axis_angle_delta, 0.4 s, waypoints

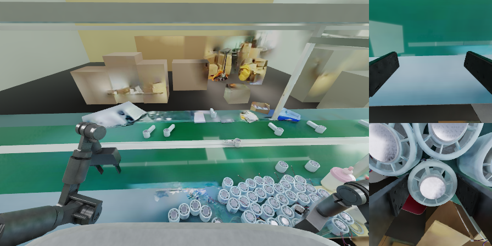R 253 -536 45, 1 0 -100, 50 -87 1, 56. L 477 427 138, 1 -1 -100, 3 -100 1, 94. Base. Camera 55 -1 783, 81 0 -58, 0 -100 0

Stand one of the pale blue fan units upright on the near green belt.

right position: -0.2 0.2 2.4; rotation: 0.00 0.96 0.29 0.5; gripper: 5.2
left position: 0.0 0.0 0.0; rotation: 0.78 -0.19 0.59 0.1
base: 0.0 0.0 0.0
